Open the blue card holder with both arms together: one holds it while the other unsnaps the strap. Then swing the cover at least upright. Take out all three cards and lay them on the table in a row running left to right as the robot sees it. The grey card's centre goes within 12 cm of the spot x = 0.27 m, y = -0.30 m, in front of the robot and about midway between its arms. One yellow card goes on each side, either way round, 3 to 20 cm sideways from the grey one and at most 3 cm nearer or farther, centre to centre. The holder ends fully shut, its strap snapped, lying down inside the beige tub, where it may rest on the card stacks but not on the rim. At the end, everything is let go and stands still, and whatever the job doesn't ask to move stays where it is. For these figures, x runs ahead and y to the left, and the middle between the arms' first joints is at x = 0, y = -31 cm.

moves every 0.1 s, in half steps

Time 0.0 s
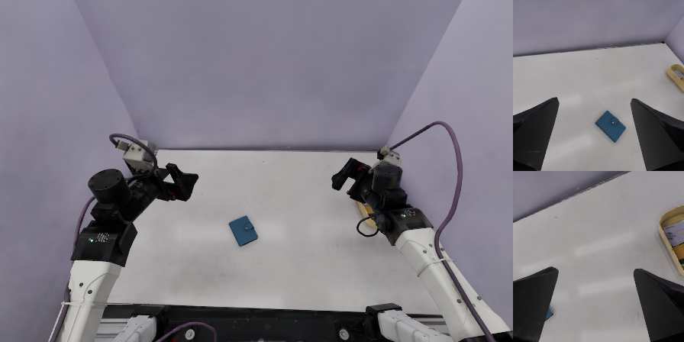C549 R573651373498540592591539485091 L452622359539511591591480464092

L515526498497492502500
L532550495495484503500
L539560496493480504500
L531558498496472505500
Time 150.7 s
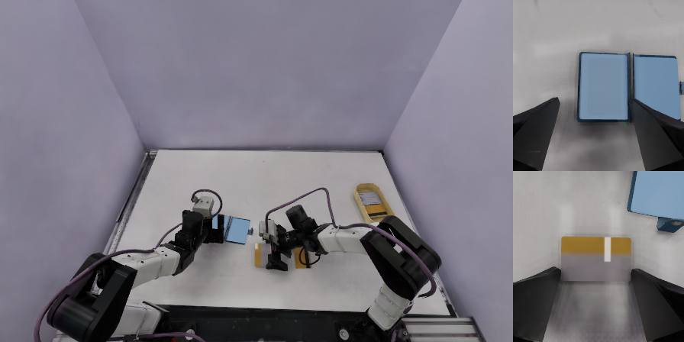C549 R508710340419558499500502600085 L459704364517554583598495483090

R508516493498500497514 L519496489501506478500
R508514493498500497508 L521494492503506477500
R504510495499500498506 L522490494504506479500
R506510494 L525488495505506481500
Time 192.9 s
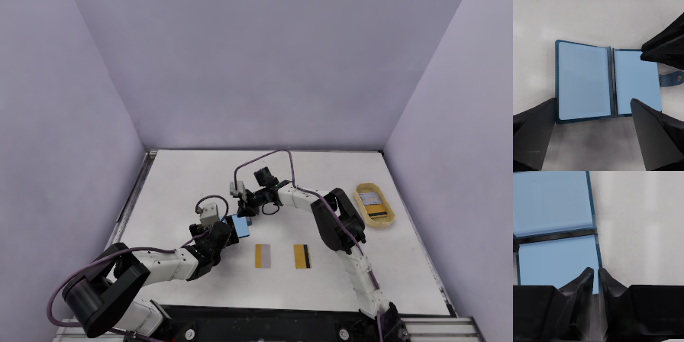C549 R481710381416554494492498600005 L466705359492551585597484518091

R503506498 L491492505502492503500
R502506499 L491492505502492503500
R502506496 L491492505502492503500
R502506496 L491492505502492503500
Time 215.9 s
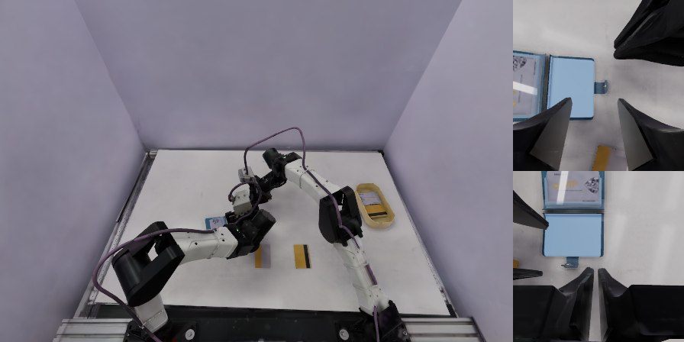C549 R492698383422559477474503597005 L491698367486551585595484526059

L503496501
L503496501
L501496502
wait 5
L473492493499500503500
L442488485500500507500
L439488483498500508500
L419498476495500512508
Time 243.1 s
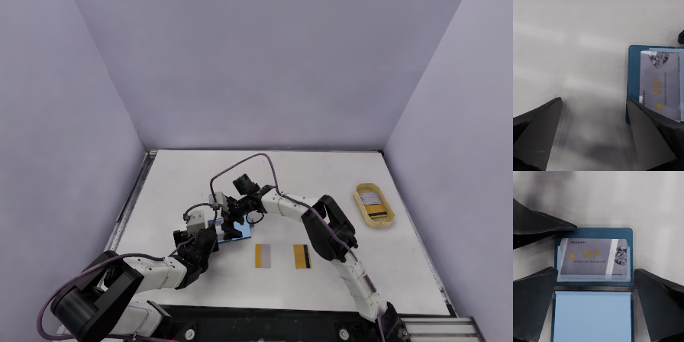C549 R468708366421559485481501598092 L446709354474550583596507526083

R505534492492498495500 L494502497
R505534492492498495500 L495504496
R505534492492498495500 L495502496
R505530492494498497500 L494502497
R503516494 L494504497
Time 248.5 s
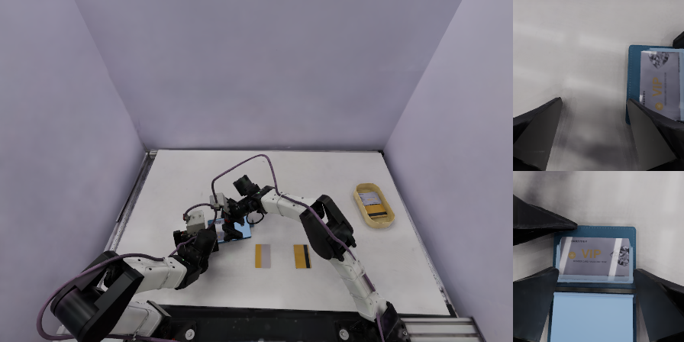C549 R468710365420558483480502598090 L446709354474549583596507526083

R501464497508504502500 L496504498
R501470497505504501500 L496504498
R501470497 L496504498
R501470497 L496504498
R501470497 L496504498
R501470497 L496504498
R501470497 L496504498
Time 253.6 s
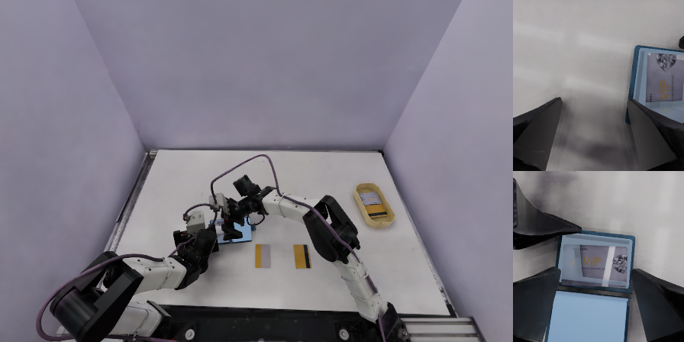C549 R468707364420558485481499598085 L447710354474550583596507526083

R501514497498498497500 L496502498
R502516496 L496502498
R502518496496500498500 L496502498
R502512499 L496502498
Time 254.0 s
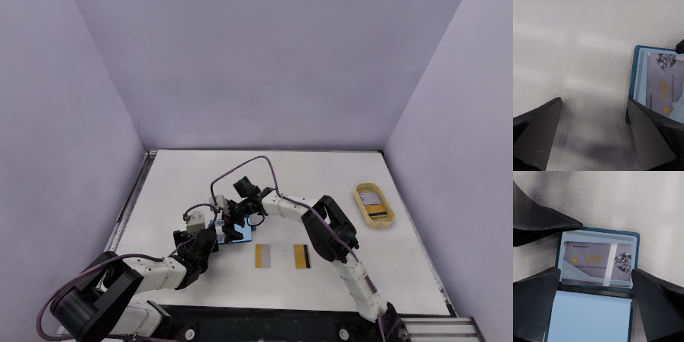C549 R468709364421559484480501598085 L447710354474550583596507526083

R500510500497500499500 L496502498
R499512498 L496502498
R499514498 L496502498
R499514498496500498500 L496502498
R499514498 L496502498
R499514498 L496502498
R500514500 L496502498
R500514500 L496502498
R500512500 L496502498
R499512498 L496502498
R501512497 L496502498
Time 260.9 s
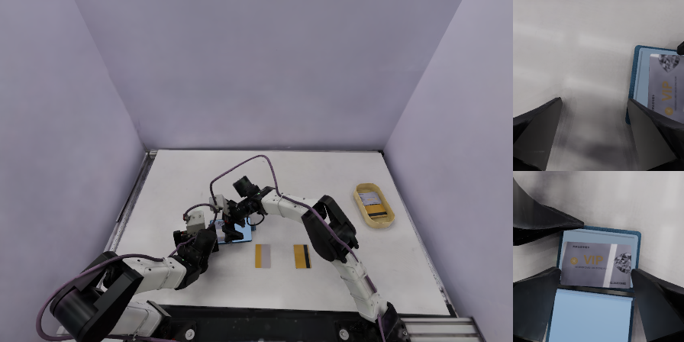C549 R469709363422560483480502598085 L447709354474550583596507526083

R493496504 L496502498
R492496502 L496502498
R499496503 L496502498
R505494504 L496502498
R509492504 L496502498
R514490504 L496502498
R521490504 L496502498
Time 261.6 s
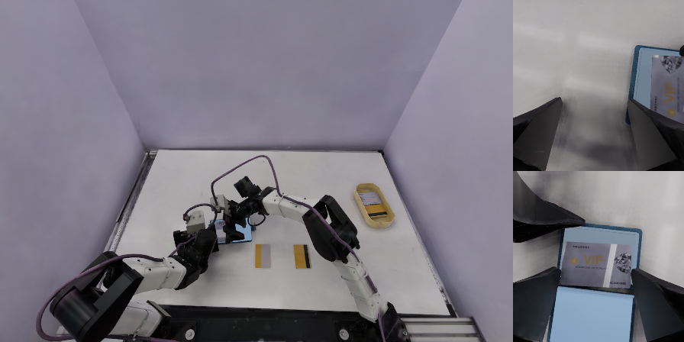C549 R470709363422560483480502598085 L447709354474550583596507526083

R525490506 L496502498
R528490504 L496502498
R528488504503496505500 L496502498
R530490503503494505500 L496504498
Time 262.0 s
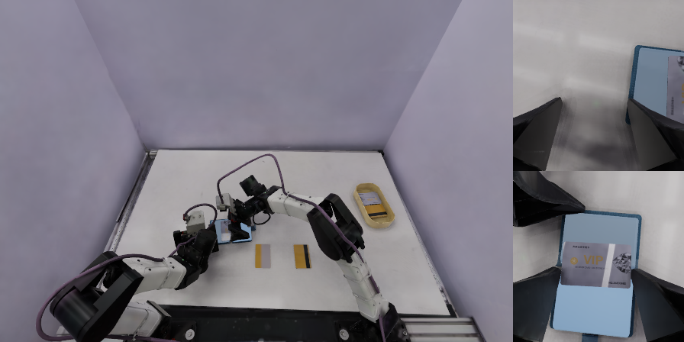C549 R475709364422560484482503598085 L447709354474550583596507526083

R527490503503494505500 L497502499
R518492503503494505500 L496502498
R518496499502494503500 L496502498
R515498498502494503500 L496502498
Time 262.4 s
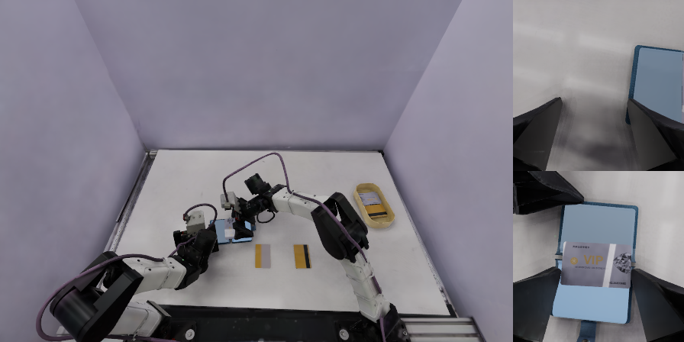C549 R478708365421560485482502598085 L447709354474550583596507526083

R519498496501494502500 L496502498
R520496498502494503500 L496502498
R521496499502494503500 L496502498
R520498498 L496502498
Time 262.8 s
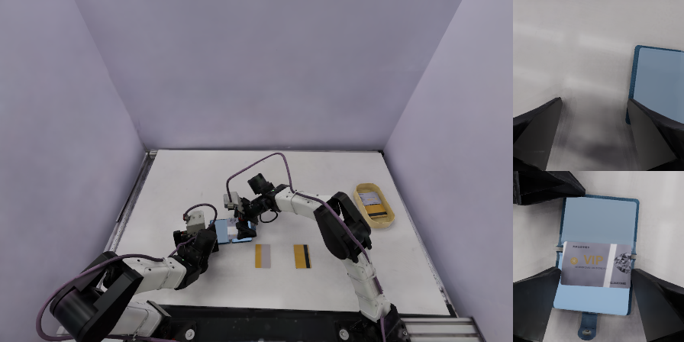C549 R481708365421559485482501598085 L447709354474550583596507526083

R512498497 L497502499
R509500495 L496502498
R505500492 L497502499
R505500492 L496502498
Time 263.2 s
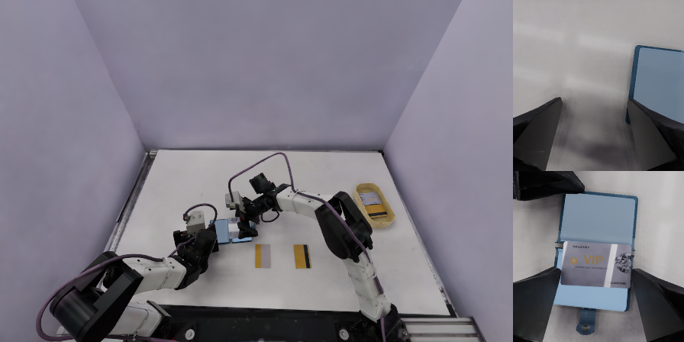C549 R481708366421559485481500598085 L446709354474550583596507526083

R503498494 L497502499
R503498494 L497502499
R503500494 L497502499
R504500495 L497502499
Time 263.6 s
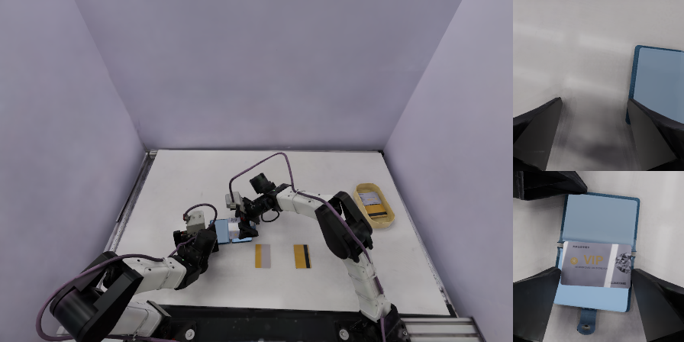C549 R481707365421559483480500598085 L446709354474550583596507526083

R502500496 L497502499
L497502499
L497502499
L497502499
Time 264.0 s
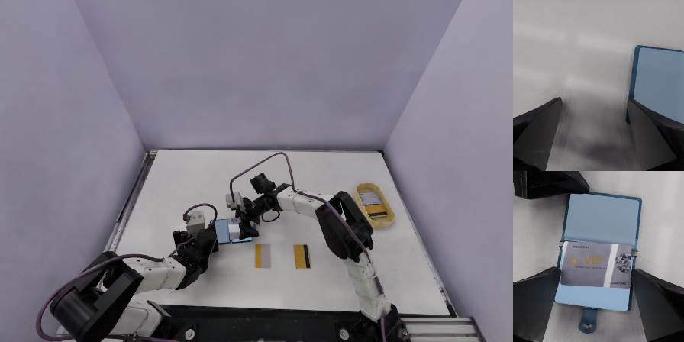C549 R482707365421558483479501598085 L446709354474550583596507526083

L497502499
L497502499
R498490504503500501500 L500494504503498498500
R493482509506500503500 L505486509507500496500
R491458512511500507500 L507472512512500493500
R489438516516500511500 L510460517517500490500
R488420514519500512500 L511448519520500486500
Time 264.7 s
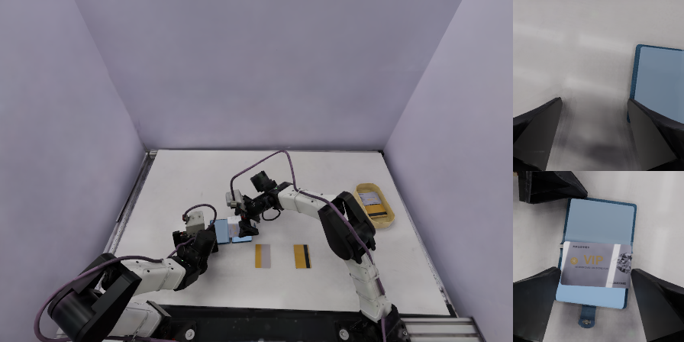C549 R481704365420558484479498598085 L446709354474550583596507526083

R491412512520500514500 L514436524525500483500
R511432487512504509500 L518434531528498481500
R529456462505506504500 L522436538530496480500
R540480449499508498500 L524436544532496479500
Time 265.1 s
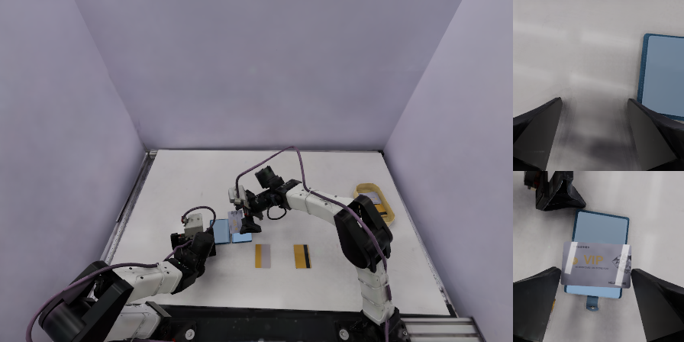C549 R485691361417554487479491597085 L445710351474552582597510524083

R544490453496512498500 L534428545530498476500
R549494462499514498500 L542422547529502474500
R558500464498516497500 L548416546528504472500
R563502470498516497500 L560414551528506469500
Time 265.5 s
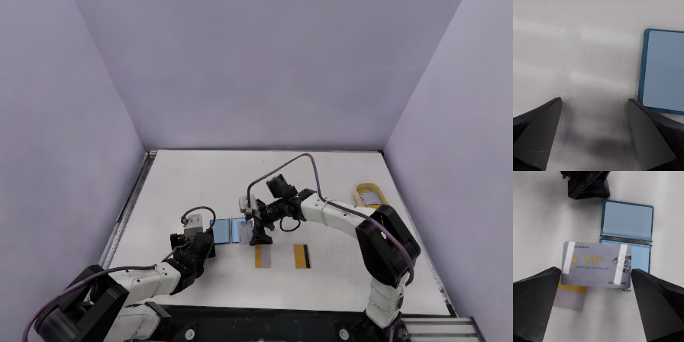C549 R494690350417555487482495598085 L444710349476554581597511522083

R567506479499516498500 L570412556529506467500
R572512481500516496500 L578408561531506466500
R550514491500514496500 L576410562534504464500
R548518490498512497500 L579410563535502461505
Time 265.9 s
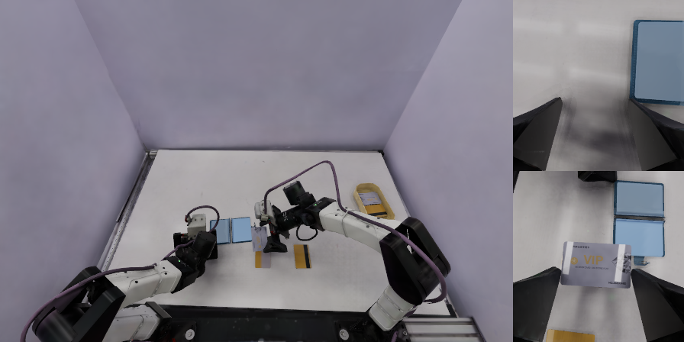C549 R504690345417556491487496599085 L447710348479557579598512517083

R554526489498512497500 L581410566536500458505
R572538481495512496500 L591410567536502458500
R552528490498510497500 L585410569536500458500
R540526493501506497500 L583414570537500457500
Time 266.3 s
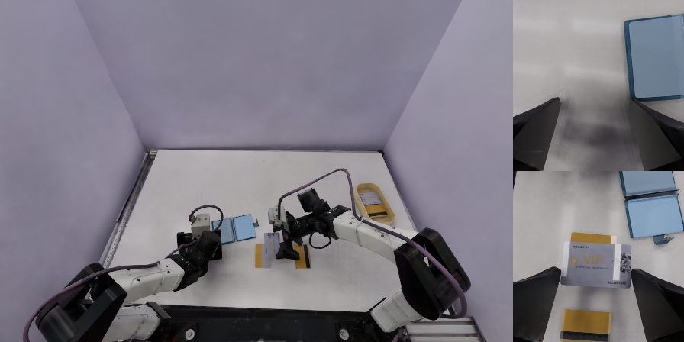C549 R515693342418557496494499600085 L451710348483560578598510514088

R533532492499504498500 L582416568536500455500
R540544488496506498500 L585418569536502455500
R537540492497506499500 L586418568535502456500
R522532501500504500500 L581422566535504456500
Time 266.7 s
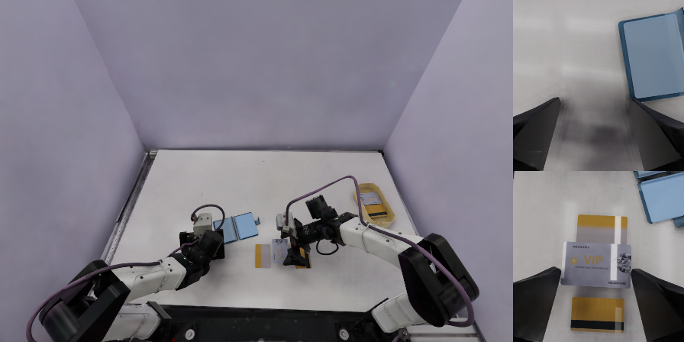C549 R521698338419559496497502600085 L454710348485560578599507513088

R509528507503502501500 L575424565533502457500
R502526511503502501500 L570426563534502459500
R501528509 L567428563534502459500
R502528511500504500500 L564428562532502460500
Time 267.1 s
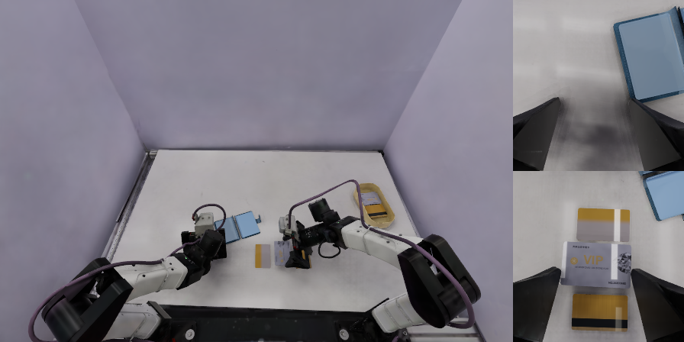C549 R523700338419559497498502600085 L456711349489561579599504511088

R502530511 L561430559532502460500
R502530511497504499500 L560432558532502463500
R501528509 L557430557532500463500
R500528507 L552430557533498465500
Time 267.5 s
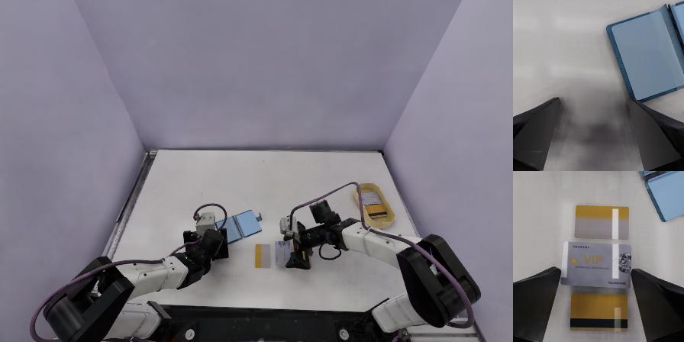C549 R524702338419558499499501600085 L458711349493561579600501509088

R497526506 L549430555532498467500
R498526508496502498500 L547430556532496467500
R498524508496502498500 L546428554532496467500
R499524505495502496500 L544430555533496469500
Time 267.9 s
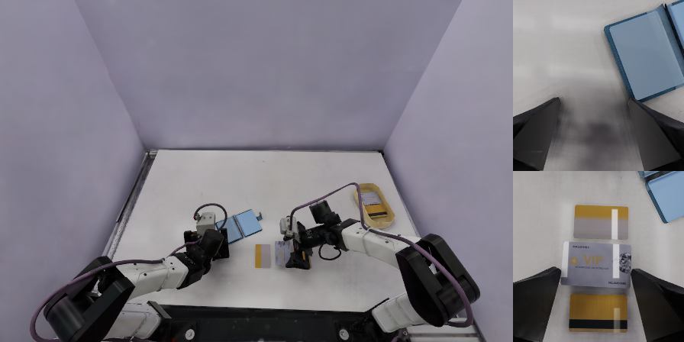C549 R524702338418558499499500600085 L459711350495561579600498508088

R499524505495502496500 L541430555532496472500
R499524505494502497500 L538432552530496476500
R500520504496502498500 L531440544527498479500
R499510505 L523450535520498483500
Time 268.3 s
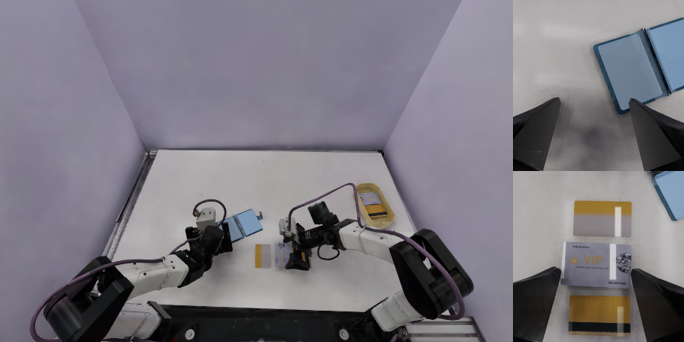C549 R524705338419559497499503600085 L463706354498555583599489509088

R499500505 L513466522514498489500
L508480514510500494500
L502490508505500497500
L499498503
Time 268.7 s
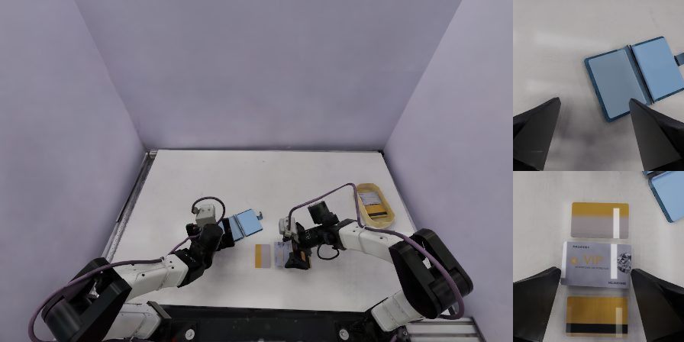C549 R523705339419558498499502600085 L465702357501550586598484509088

L495502499
L496504498
L496504498
L498506497
L498506497
L498506497
L498506497
L498504497
L498506497
R502508499 L498504497
R502516499 L498504497
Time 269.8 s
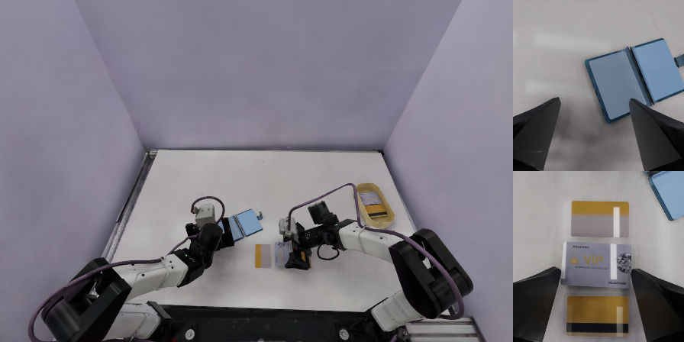C549 R524705339419559499500502600085 L465702357500550587598484509088

R500514500 L498504497
R499516503 L498504497
R497516506 L499504498
R497514506
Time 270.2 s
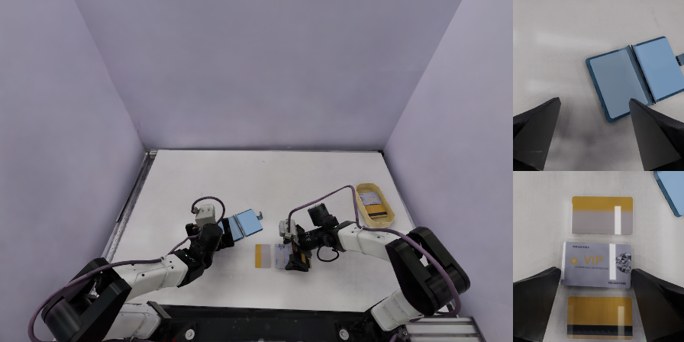C549 R524708338419559498500503600085 L465702357500551586598485509088

R498516504
R499514505
R497512506
R497512506
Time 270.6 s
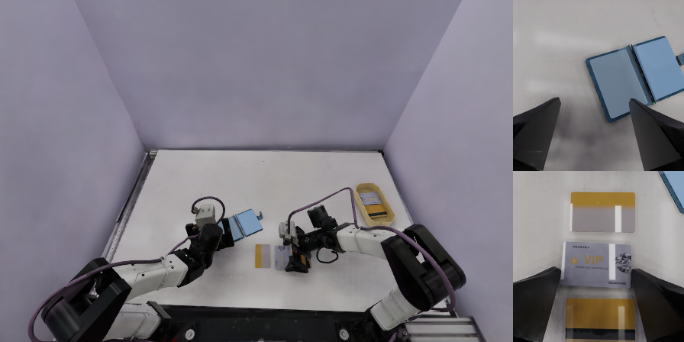C549 R524710338419559498500503600085 L465702357500551586598485509088

R497508506
R498504504
R498502504501500502514
R499502503500500500508
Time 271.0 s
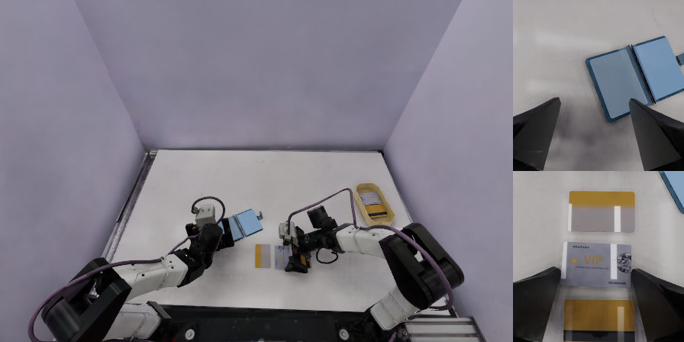C549 R524711338419559498500503600088 L465702357500551586598485509088

R499502503500500500506
hold
hold
hold
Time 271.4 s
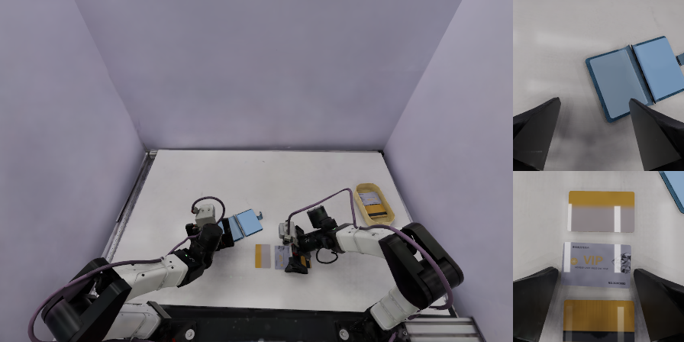C549 R524711339419559498500503600091 L465702357500551586598485509088

hold
hold
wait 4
R498494504503500501500 L507500500500494500500
R493486509508500502500 L513498502500488500500
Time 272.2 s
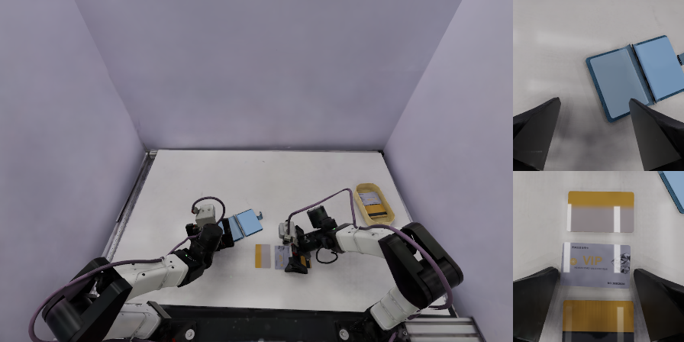C549 R524711339419559498500502600091 L464703356500552586599485509088

R492472514512500505500 L519496505502484499496
R491460519518500508500 L524486509503480498500
R490444522522500510500 L526478513505476497492
R489432520526500513500 L526480513505474497495
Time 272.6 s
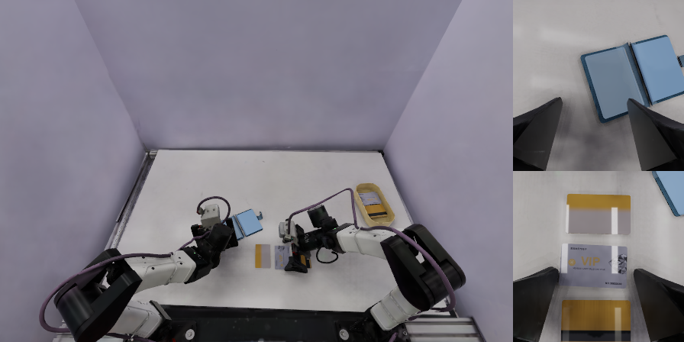C549 R523709340418558500500499600091 L468704357495552585598486515082

R483420538519494509494 L519484509506474499493
R480416556513488506494 L516490507504474500495
R478420564505484504495 L509492504504476500500
R471432566500480504492 L508490505504478500495
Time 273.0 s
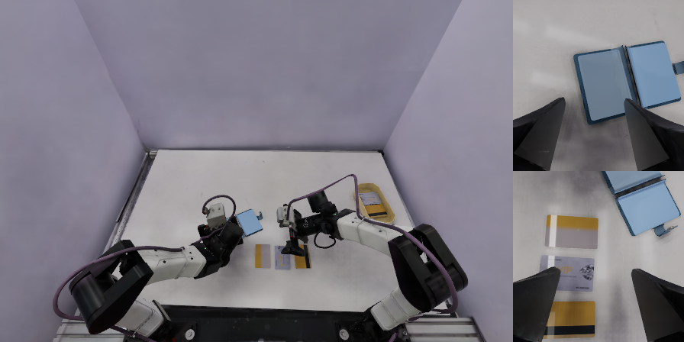C549 R520697351417556504498491600085 L471704358488552584596486523075

R467452550492476502492 L506492506504480500500
R459462545489474502494 L506492506504480500500
R470468524492478502500 L505492504504484500500
R465470523493478504492 L504492502505484501500
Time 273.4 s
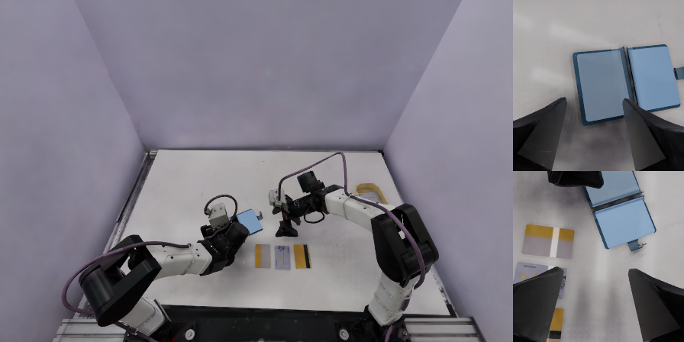C549 R515694361418557495490494599077 L472705358483553583595486528072

R459474524490478503492 L501492502507484500500
R443472545491476505494 L502492503505482501500
R453476535494480506500 L502490503505484501500
R449482523491478505492 L502486503505488501500
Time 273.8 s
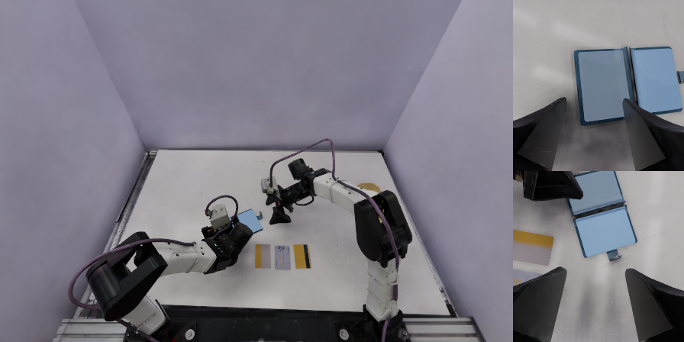C549 R510693371419557490485496599071 L473706358479553582593486533072

R441488514491476505493 L499484503507492500500
R428488524491474505495 L498486501505492501500
R426504513490470506492 L498486501505494501500
R436510498486470504492 L501486502505494501500
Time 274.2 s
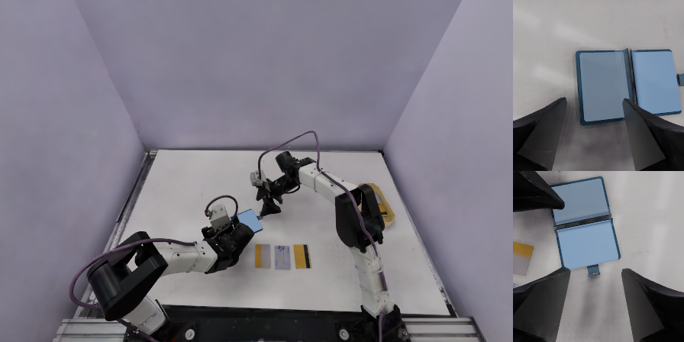C549 R502695379420558482477498597062 L472706358477552582593486535072

R449506484487474505494 L501488502
R468508473489480504500 L501492502
R481506465490486506500
R486496469495490508500
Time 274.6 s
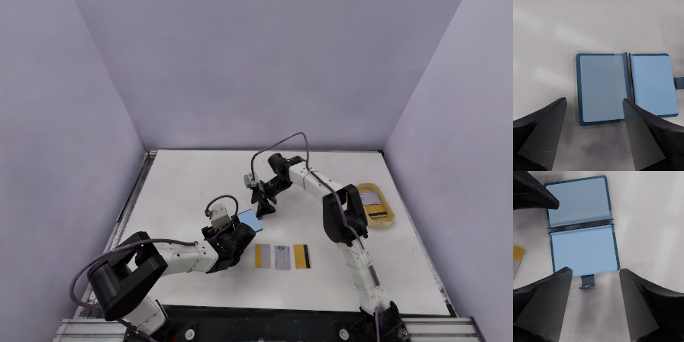C549 R497701380423558474470503595057 L472704358475550583592485536072

R484496477496492509500
R486504476496492509500
R485504479498492508500
R483508480498492508500
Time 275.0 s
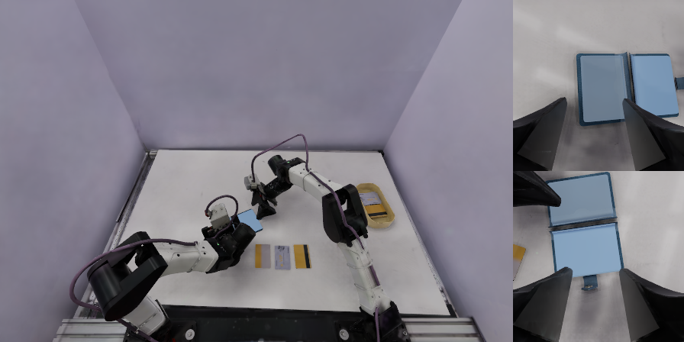C549 R497703379423558473470504595057 L472704358475550583592486537072

R484502481499492510500
R483504482499492510500
R483510480498492508500
R484508481498494508500
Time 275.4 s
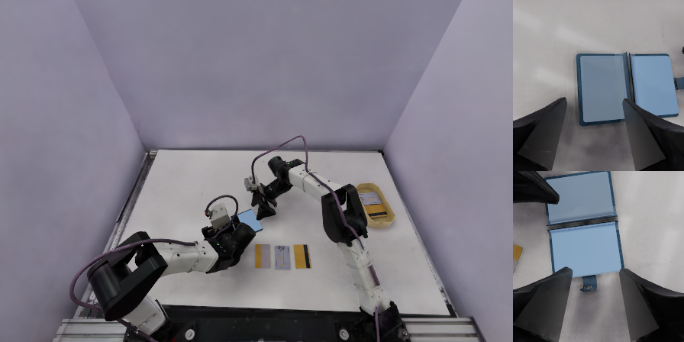C549 R497704379423558473469504595057 L472704358475550583592486537072

R484504481498494508500
R484500481498494508500
R483492482498494508500
R483492482498494508500
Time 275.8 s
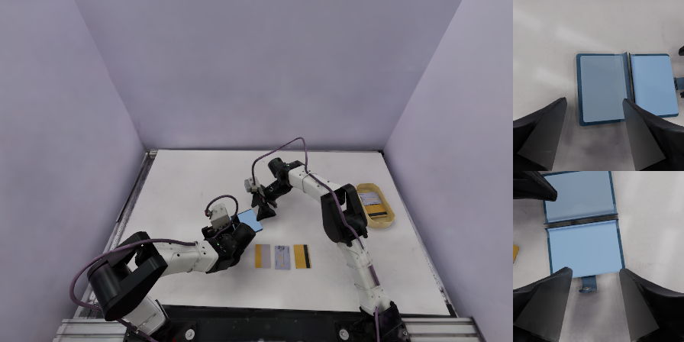C549 R497706379423558473469503595057 L472704358475550583592486537072

R483492480496494509500
R483492480495494508500
R486490480497494506500
R488488488499494505500
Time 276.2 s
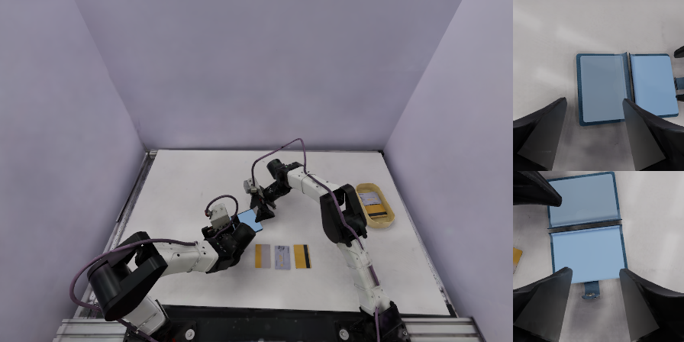C549 R496706378422556472468504595057 L472704358475550583592486537072

R493490492
R501494497
R503494501
R502496503
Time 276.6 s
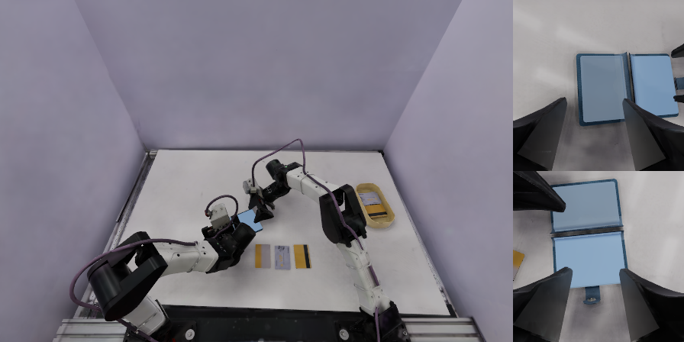C549 R495705377421554470466503594057 L472704358475550583592486537072

R504496502
R502496503
R502496503
R501496506
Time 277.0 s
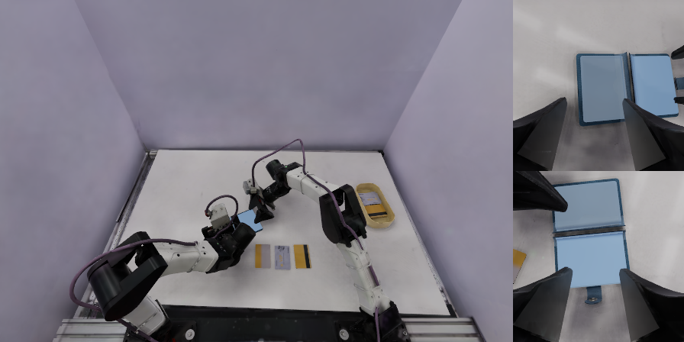C549 R495705376422554469466504594057 L472704358475550583592486537072

R501496506
R501496506
R500498504
R502500503
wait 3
R499510498 L504504500
R499518494 L507508500500502500500
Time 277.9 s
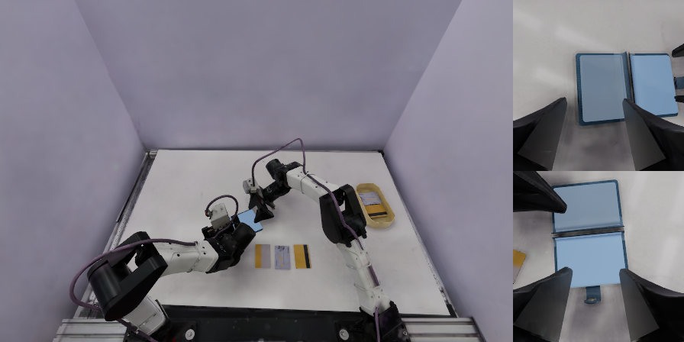C549 R495705376422554470466503594057 L473704358475550583592485536072

R499526494 L507512500
R502532492 L505518501
R502534492 L503522501
R500534493 L502524499
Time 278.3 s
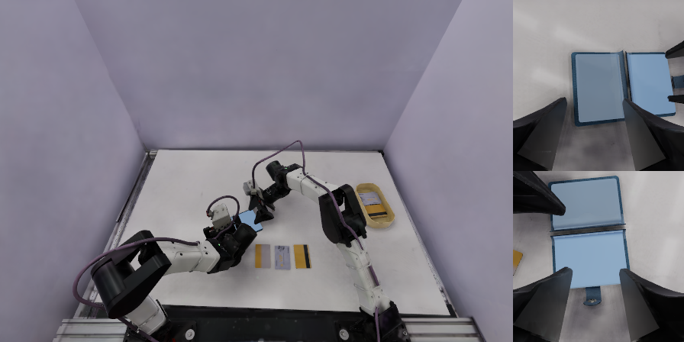C549 R495707376421554470466502594057 L474706359476550583592484536072

R500528493 L501518497
R501530495 L501518497
R502532492 L499518498
R504536491 L496520498
